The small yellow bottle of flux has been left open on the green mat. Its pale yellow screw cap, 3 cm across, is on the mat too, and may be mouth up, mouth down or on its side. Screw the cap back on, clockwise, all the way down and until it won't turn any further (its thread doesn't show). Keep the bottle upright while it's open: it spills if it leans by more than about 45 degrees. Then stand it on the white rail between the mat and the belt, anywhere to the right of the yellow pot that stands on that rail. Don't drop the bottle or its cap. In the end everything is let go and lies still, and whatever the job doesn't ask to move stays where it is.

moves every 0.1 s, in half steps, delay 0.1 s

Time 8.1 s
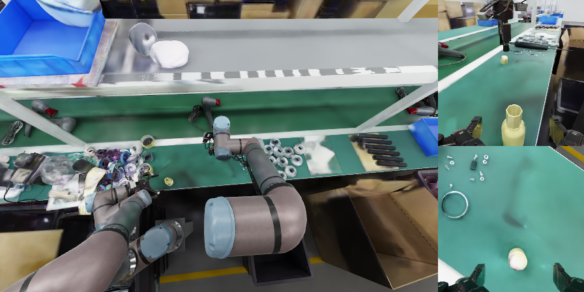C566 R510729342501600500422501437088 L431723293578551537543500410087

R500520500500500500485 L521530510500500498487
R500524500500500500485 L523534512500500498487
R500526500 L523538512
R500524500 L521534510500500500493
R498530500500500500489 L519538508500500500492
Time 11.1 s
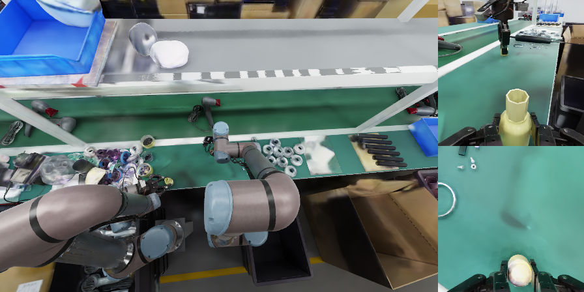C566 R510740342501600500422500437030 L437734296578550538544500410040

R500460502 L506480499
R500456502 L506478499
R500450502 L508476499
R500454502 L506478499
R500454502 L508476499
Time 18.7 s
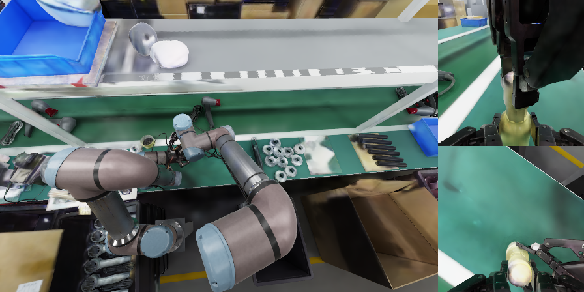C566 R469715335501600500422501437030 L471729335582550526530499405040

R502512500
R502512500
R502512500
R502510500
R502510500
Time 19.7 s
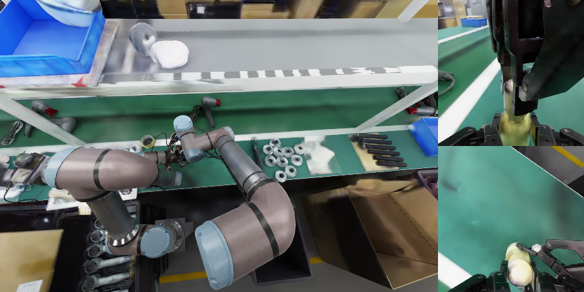C566 R469718335501600500422501437030 L471729335582550526530499405040

R502504500
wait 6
R500502500
R500504500
R500506500
R500506500
R500506500
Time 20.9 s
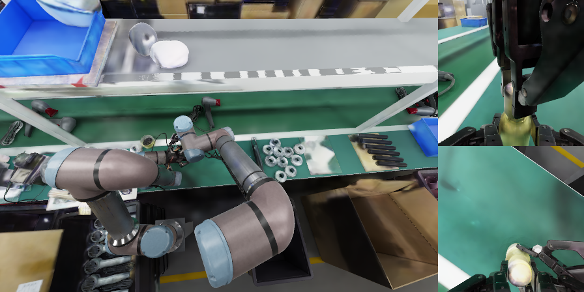C566 R469719335501600500422501437030 L471729335582550526530499405040

R500506500
R500508500
R500508500
R500510500
R500510500
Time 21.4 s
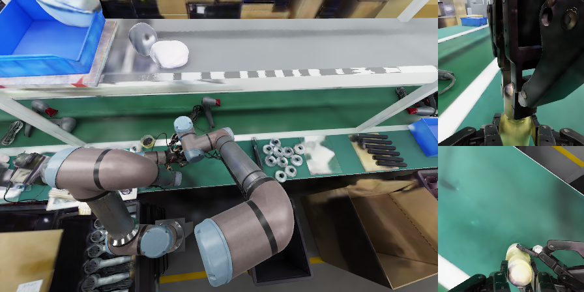C566 R469719335501600500422501437030 L471729335582551526530499405040

R502510500 L502496500
R502508500500524500490 L502496500
R502506498500550500490 L504494498
R502506498500574500490 L504494498
R502506498500588500490 L504494500
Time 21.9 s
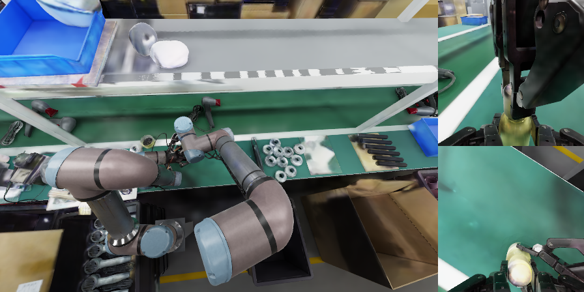C566 R469720335501600501415501447030 L470730335582551526531499405040

R502504498500596500490 L504494500
R500504498498600500490 L502494500
R500504496498602500490 L502494500
R500502496498602500490 L502494500
R498502498500604500490 L502496500
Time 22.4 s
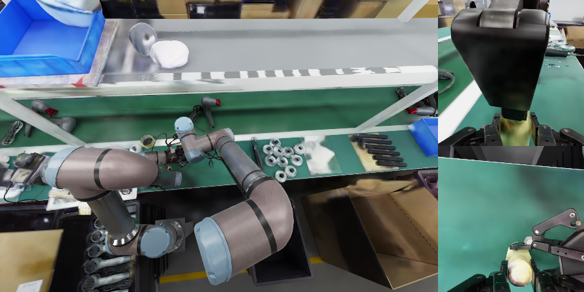C566 R469721335501600500400501490030 L471729335582551526530499405040

R498500498500604500490
R498500498500604500490
R498498498500602502490
R496498498500602502490
R496498498500602502490
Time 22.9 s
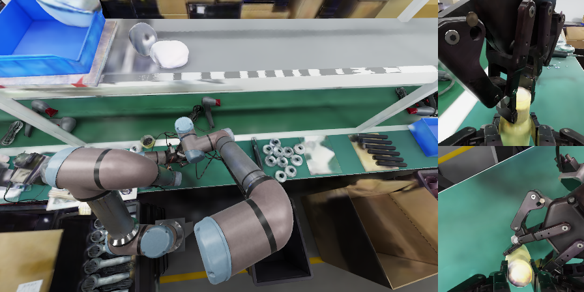C566 R469721335501600500410501543030 L471729335582550526530499405040

R496498498500602502490
R496498498500604500490
R496498498500604500490
R496498498500604500490
R496498500500578500490
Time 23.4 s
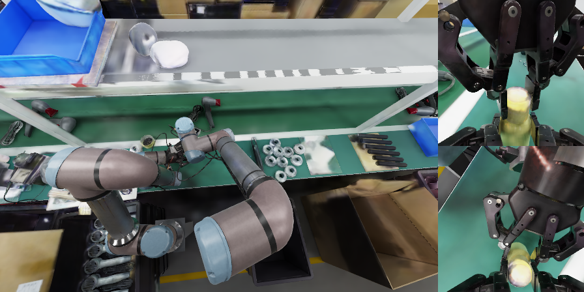C566 R470721335501600499445501584030 L471729335582550526530500405040

R496498500500552500490
R496498500500530500514
R496498500500514502512
R496498500500506502512
R496498500502502502512
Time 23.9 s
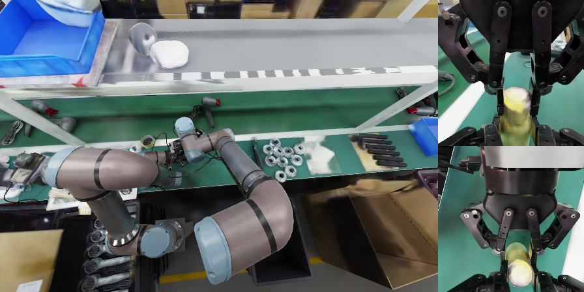C566 R470721335501600499470501595031 L471729335582550526530500405040

R496498500502502502510
hold
hold
hold
hold
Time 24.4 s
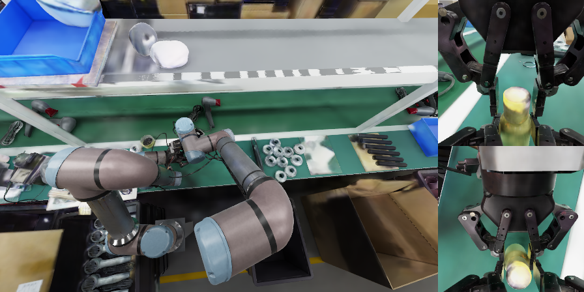C566 R469721335500600500472500596042 L471729335583550526530500405040

hold
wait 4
R502502500498498498460
R502502500498500498460
R500500500500500498460
hold
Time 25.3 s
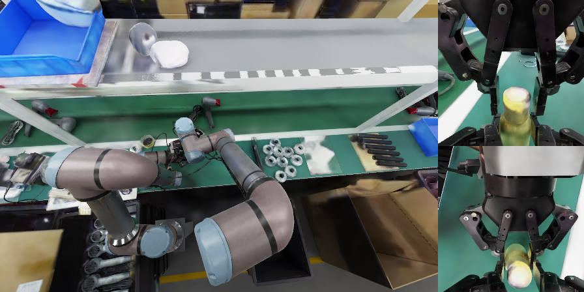C566 R469721335500600499471501596036 L471729335582550526530499405040

R500500502500500500470
R500500502500500500470
R500500502500500500470
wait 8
R500500500
R500502500
R500502500500518502490
R500502500500538502490
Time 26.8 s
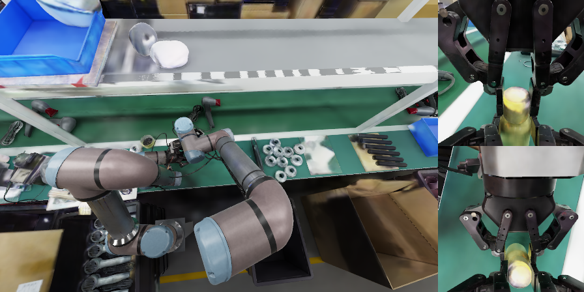C566 R469721335501600499472501596030 L471729335582551526530499405040

R500502500500556502490
R500502500500568502490
R500500500500574500490
R500500500500576500490
R500500502500578500490
